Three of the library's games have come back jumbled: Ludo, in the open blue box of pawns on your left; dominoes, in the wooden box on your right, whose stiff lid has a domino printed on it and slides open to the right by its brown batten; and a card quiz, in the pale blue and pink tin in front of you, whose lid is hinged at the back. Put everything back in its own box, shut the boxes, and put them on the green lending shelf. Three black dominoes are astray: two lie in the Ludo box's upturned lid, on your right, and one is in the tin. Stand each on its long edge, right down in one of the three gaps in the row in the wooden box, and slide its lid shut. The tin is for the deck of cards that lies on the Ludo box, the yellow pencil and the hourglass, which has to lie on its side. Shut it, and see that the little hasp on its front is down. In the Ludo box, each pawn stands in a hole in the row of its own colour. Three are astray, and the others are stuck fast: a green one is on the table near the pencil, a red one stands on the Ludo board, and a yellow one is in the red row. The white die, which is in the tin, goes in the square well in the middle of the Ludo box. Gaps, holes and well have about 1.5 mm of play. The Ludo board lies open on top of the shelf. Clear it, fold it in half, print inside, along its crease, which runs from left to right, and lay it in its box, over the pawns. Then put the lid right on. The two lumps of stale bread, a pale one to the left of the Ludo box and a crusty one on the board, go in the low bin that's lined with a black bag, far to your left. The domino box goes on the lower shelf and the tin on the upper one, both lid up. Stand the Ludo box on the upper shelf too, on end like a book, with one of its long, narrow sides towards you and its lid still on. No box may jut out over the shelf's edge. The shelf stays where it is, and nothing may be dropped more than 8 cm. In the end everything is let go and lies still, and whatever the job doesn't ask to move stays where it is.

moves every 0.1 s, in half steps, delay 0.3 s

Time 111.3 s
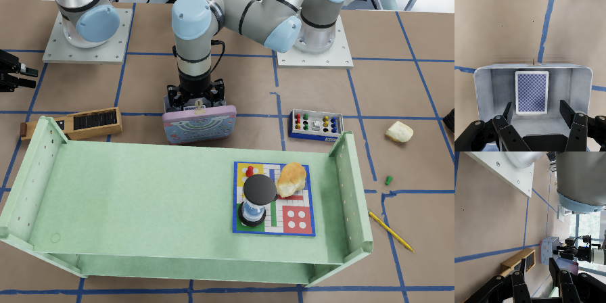C560 R386671394585550517549413510040 L489689385501600499598500518076

L721492481500480500483
L725498482500480500500
L727500481500480500500
L727500481500480500500
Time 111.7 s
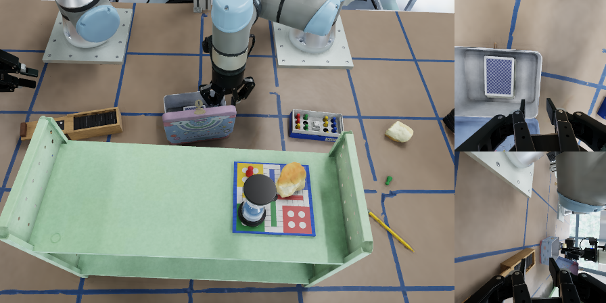C560 R386671394585550517549413510040 L510683382500600499597500525037

L727500481500480500500
L727500481500480500500
L728502483500480500500
L728502483501480502500
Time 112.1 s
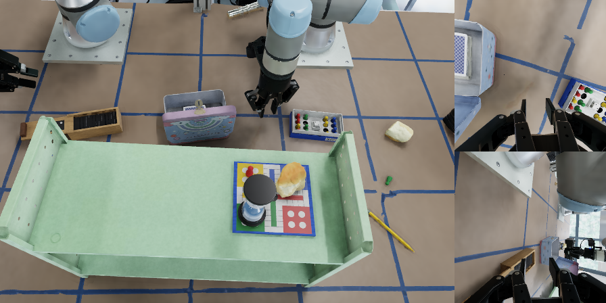C560 R386671394585550517549413510040 L537683379500600499594500533035

L729502481501480502500
L729502481501480502500
L728502480501480502500
L718504455500478500500
